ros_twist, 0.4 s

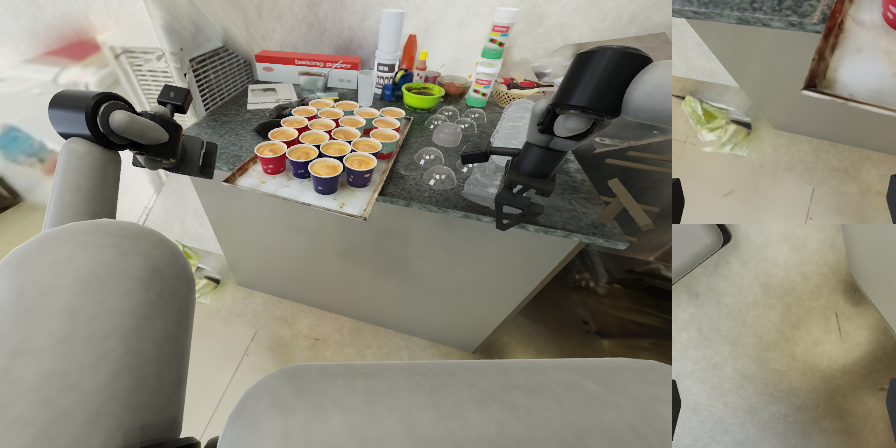R 428 -268 120, 1 0 -100, 84 -55 1, 89. L 546 342 151, 73 12 -67, -2 -98 -20, 89. Base. Camera 63 58 446, 71 -2 -70, -2 -100 1

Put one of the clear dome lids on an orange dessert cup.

right_twist: {linear: {x: 0.000, y: 0.000, z: 0.000}, angular: {x: 0.00, y: 0.00, z: 0.00}}
right_gripper: {position: 0.089}
left_twist: {linear: {x: 0.000, y: 0.000, z: 0.000}, angular: {x: 0.00, y: 0.00, z: 0.00}}
left_gripper: {position: 0.089}
cmd_vel: {linear: {x: 0.051, y: -0.006}, angular: {z: 0.026}}
